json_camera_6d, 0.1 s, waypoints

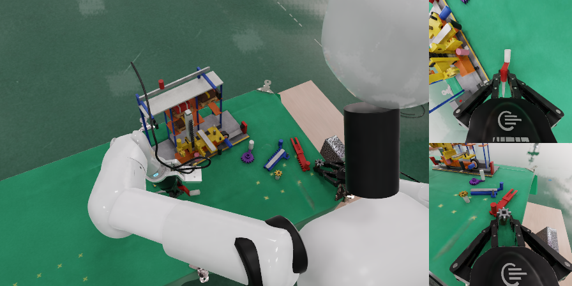R 384 87 1373, -64 -19 74, 67 -62 41, 30. L -116 155 1262, 20 34 92, 6 93 -36, 18. Camera 1196, 0 -57 -82
{"right": {"position": [0.384, 0.087, 1.373], "rotation": [-0.383, -0.759, -0.527, 0.665, -0.622, 0.413], "gripper": 0.030}, "left": {"position": [-0.116, 0.155, 1.262], "rotation": [0.978, -0.131, -0.163, 0.065, 0.931, -0.359], "gripper": 0.018}}

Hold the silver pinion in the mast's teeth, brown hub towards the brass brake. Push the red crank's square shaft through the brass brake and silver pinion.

{"right": {"position": [0.385, 0.094, 1.369], "rotation": [-0.332, -0.807, -0.489, 0.757, -0.537, 0.373], "gripper": 0.031}, "left": {"position": [-0.116, 0.155, 1.262], "rotation": [0.980, -0.125, -0.153, 0.064, 0.933, -0.354], "gripper": 0.000}}
